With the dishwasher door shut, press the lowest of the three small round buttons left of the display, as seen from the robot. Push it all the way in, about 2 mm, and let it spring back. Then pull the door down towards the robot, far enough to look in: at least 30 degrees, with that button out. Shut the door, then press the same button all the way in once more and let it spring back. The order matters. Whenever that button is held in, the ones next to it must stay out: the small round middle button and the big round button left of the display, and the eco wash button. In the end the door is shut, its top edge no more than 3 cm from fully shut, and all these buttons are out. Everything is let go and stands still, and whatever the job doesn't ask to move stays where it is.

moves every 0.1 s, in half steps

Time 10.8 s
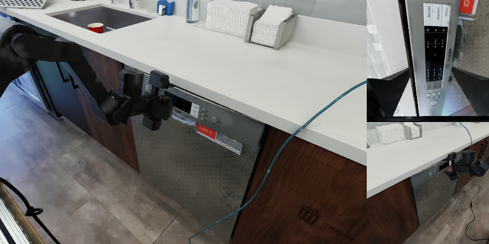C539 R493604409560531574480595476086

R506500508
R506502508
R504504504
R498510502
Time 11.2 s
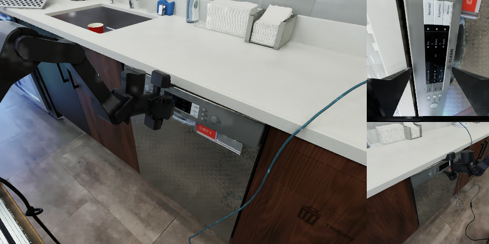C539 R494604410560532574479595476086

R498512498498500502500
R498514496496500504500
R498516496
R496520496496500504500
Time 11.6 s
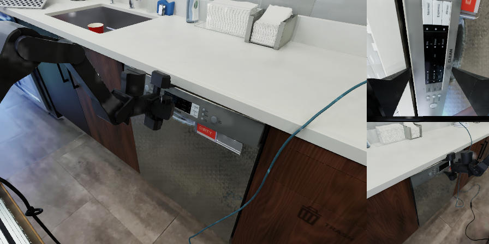C539 R494605410560532574479595476086

R494522494494500504500
R494526494494500504500
R494530492492500504500
R492542488490500508500
R492546486488500508500
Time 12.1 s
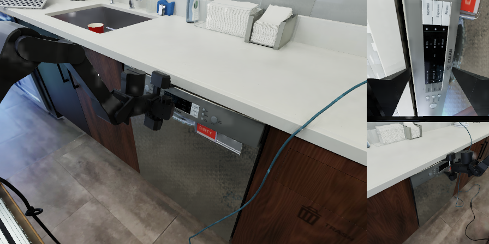C539 R494605410560532574479595475088

R488554484488500510500
R488546486490500508500
R486552484488500510500
R486560480486500510500
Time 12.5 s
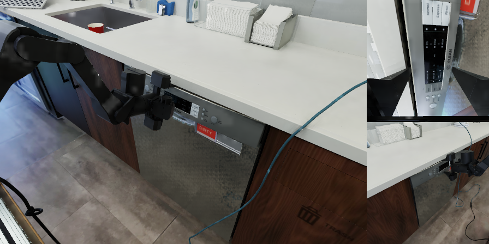C539 R494605410560533573479594475088

R484564478484500512500
R484562478484500512500
R482568476482500512500
R484564476484500510500
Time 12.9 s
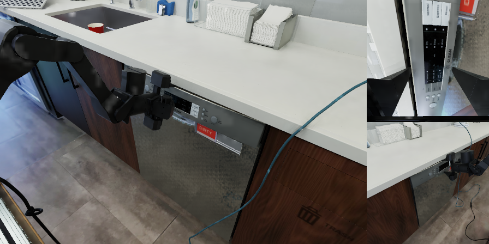C539 R494605410559534573478594474088

R480564474484500510500
R480568468484500512500
R474568466484500512500
R469566462484500512500
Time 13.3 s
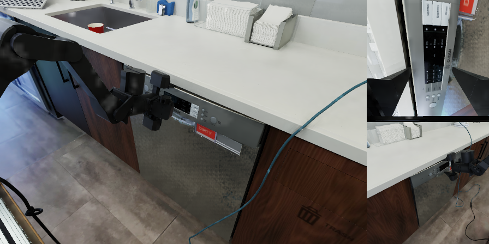C539 R493605409559534573478594474088

R467562458482500514500
R463564455480500514500
R461560453482500514500
R461558451482500514500
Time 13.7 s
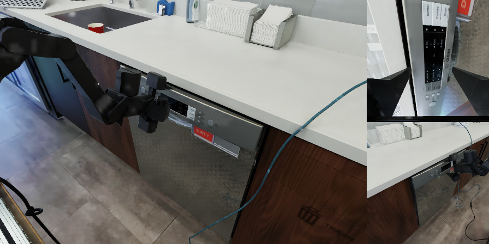C539 R490605405558537572476593471088

R463554451482500514500
R463552453482500514500
R467554458482500512500
R467554456482500512500
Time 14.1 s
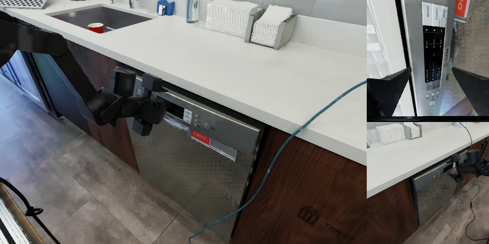C539 R486605401557541571474591469088

R465552454482500514500
R461550451482500514500
R461548453482500514500
R467550458482500512500
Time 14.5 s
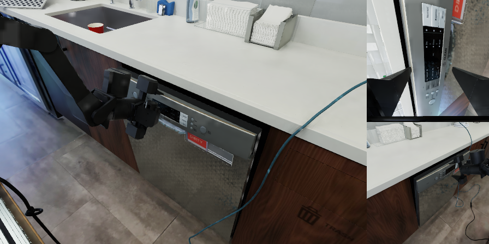C539 R483605396556545569471589465088

R471546462484500512500
R469544458484500512500
R467542456482500512500
R467540460484500512500
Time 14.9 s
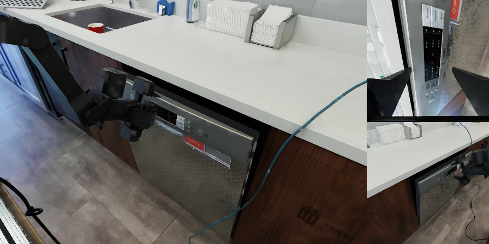C539 R480605393555549568469587463088

R474534468488500510500
R480530472488500508500
R486524478492500506500
R490520484494500504500
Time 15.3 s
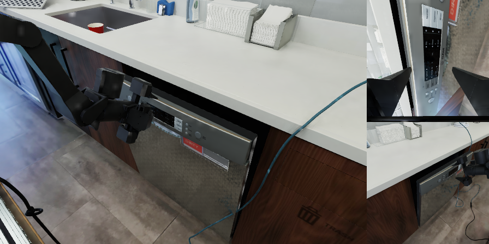C539 R478605391554550567468586461088

R490512488492500506500
R492504492490500508500
R494500494492500508500
R494500494492500508500
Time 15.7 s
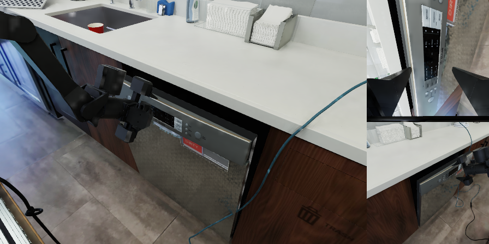C539 R478605390553555565465583457088

R498496496492500506500
R498490498492500506500
R498486500494500504500
R500482504
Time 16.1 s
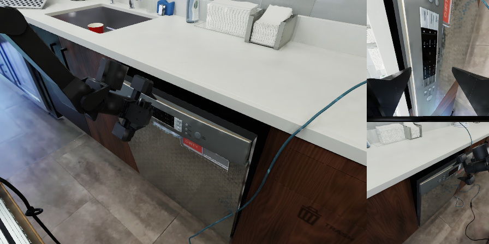C539 R477604389550562561461579452086

R504480510494500506500
R510474516492500510500
R512480518486500512500
R514484518482500514500
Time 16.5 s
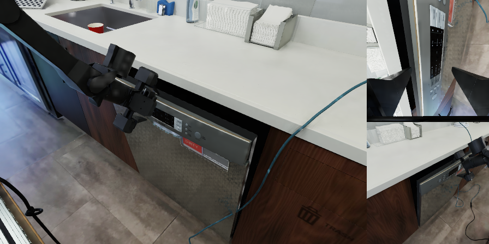C539 R479600392545569556456572447086

R514486520482500514500
R514486518482500514500
R514486520482500514500
R512488518480500516500
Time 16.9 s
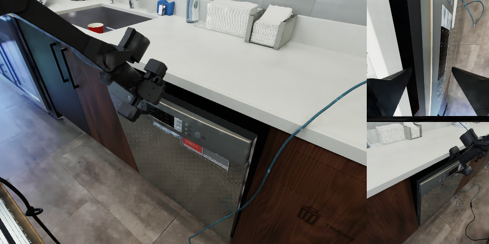C539 R482598395538580546449560438086

R512486516484500514500
R510490514486500512500
R506496506494500506500
hold
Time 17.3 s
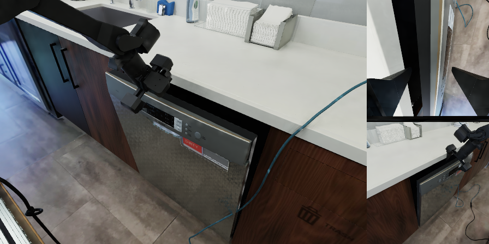C539 R483596397532586540445551434086

hold
hold
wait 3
R502512504496500502500
R504522506492500506500
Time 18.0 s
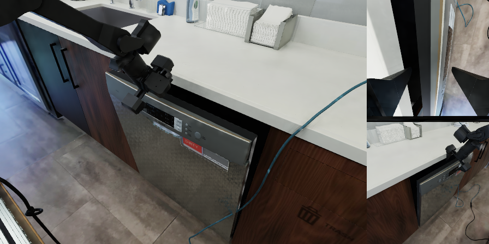C539 R484597398531587539445550433086

R506528508490500508500
R504524504492500506500
R498514498
R496508492
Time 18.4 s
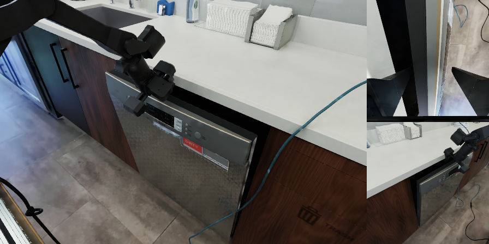C539 R484602398528589535443545431086

R490510490
R492506490498500502500
R490508484
R484508478496500502500
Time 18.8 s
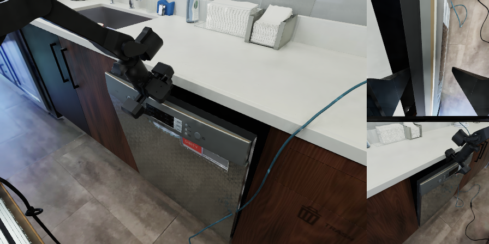C539 R483602396528589536443546431087

R486510482
R488506482496502502500
R482508478496500504500
R478506472496500504500
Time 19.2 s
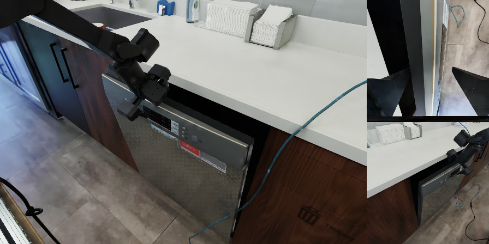C539 R480602393528590534443544431087

R478508472494500506500
R478508472494500506500
R478508472494500504500
R480508472494500504500
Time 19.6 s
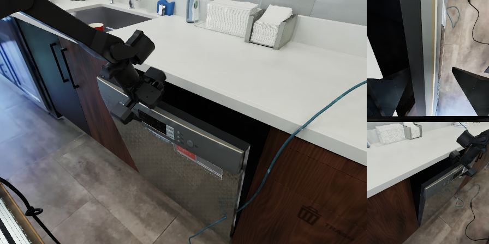C539 R476603388526591532442541430087

R480508472494500504500
R478508472494500504500
R478510470494500504500
R478510472494500504500
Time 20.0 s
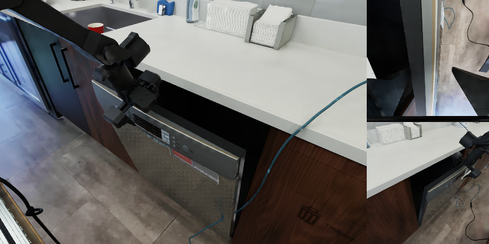C539 R472603384524592530441538429087

R478510474494500504500
R478510472494500504500
R478510472494500504500
R478510472494500506500
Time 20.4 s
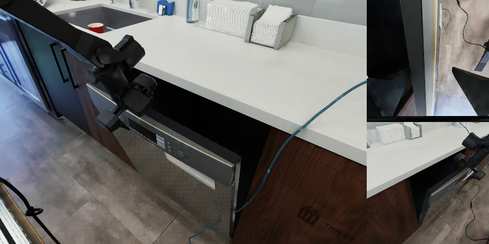C539 R469604379522594527441535428087

R480510472494500506500
R478512470494500506500
R478512472494500504500
R478512470494500504500
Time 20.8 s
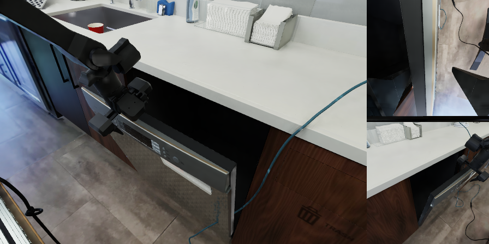C539 R465604375520595525440532427087

R478512472494502504500
R478512472494500504500
R480512472494500506500
R478512472494500506500
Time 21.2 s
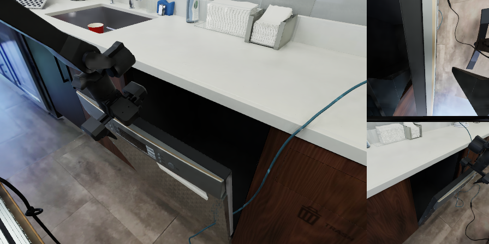C539 R462605371518596523439529427087

R478514470494500506500
R478514470492500504500
R478512472492500504500
R478514470494500506500
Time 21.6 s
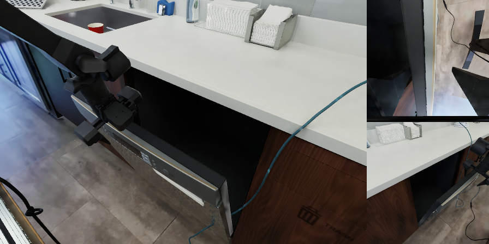C539 R458606366517597520439526425087

R478514470494500506500
R478514470494500506500
R478514470492502504500
R476516470492500504500
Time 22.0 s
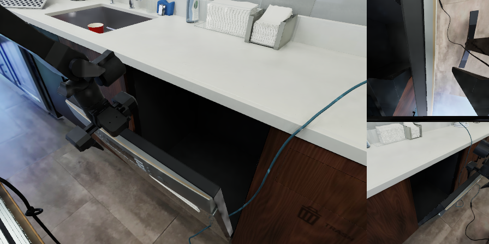C539 R454608362514597518438523425087

R478516472494500504500
R478516470494500506500
R478514472494500506500
R478514472492500506500
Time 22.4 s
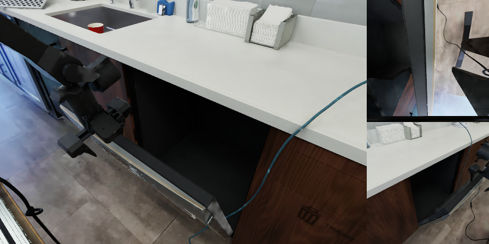C539 R451609357512598515437519425087

R478514472492500504500
R478516470494500504500
R478516470494500506500
R478516472494500506500
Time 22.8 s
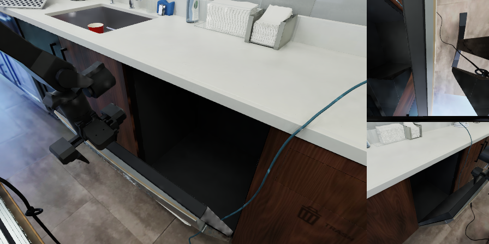C539 R447611353510599512437515424087

R480514472494500504500
R478516472494500504500
R482514476494500504500
R486510482494500504500
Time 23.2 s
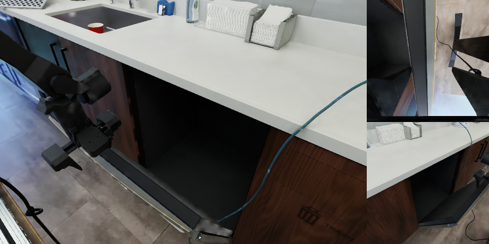C539 R444613349508599509437512423087

R488508484
R486510482496500504500
R486512482
R486510482
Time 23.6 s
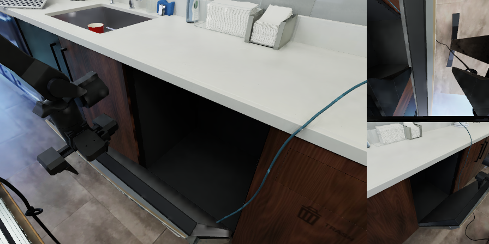C539 R442615346506599508437510423087

R488508484496500502500
R490508488
R492508488496500504500
R490508486
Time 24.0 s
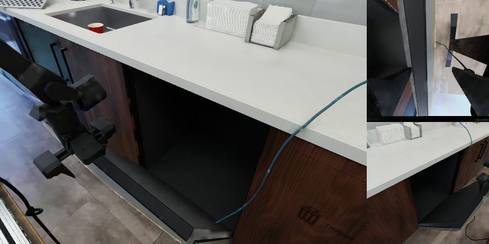C539 R440616344505600507436508423087

R492506488
R492508486
R492506488496502502500
R492506490
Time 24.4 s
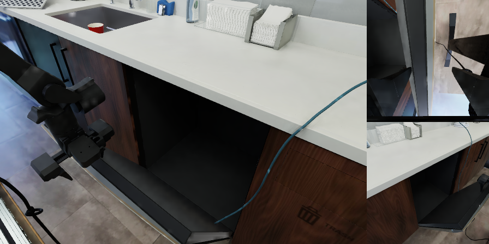C539 R439616343504600506436507423087

R494506492
R492506488
R492506490
R492504490496500502500
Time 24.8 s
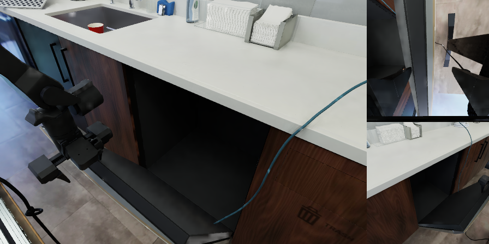C539 R438617342504600505436506423087

R492504490
R494506490
R494504490
R494504494
